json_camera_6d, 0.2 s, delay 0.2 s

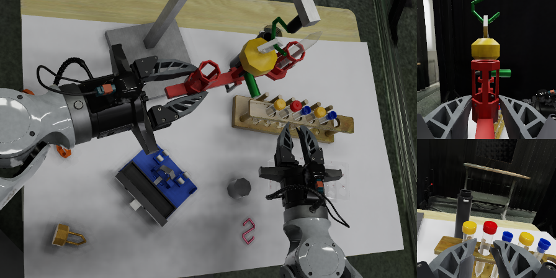R 159 -15 950, -3 -90 44, 98 5 18, 22. L -20 -76 706, 87 -26 43, 34 93 -11, 29. Camera 924, 37 -24 -90
{"right": {"position": [0.159, -0.015, 0.950], "rotation": [0.182, -0.438, -0.880, 0.983, 0.051, 0.177], "gripper": 0.022}, "left": {"position": [-0.020, -0.076, 0.706], "rotation": [0.368, -0.241, -0.898, 0.340, 0.934, -0.111], "gripper": 0.029}}

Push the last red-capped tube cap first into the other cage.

{"right": {"position": [0.160, -0.013, 0.956], "rotation": [0.235, -0.466, -0.853, 0.970, 0.061, 0.234], "gripper": 0.021}, "left": {"position": [-0.020, -0.076, 0.706], "rotation": [0.368, -0.241, -0.898, 0.339, 0.934, -0.112], "gripper": 0.001}}
